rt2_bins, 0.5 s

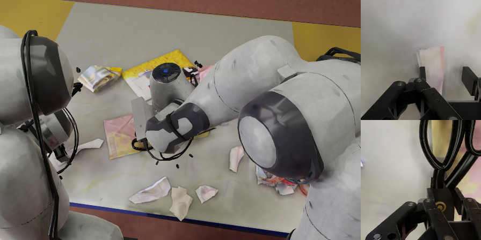R 398 95 42, 0 0 -100, 94 33 0, 31. L 308 438 19, -1 0 -100, 80 61 -1, 52. Camera -75 -4 968, 50 7 -86, 14 -99 0

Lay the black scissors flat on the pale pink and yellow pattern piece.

0 134 132 128 128 128 130 254 128 128 128 128 128 128 106
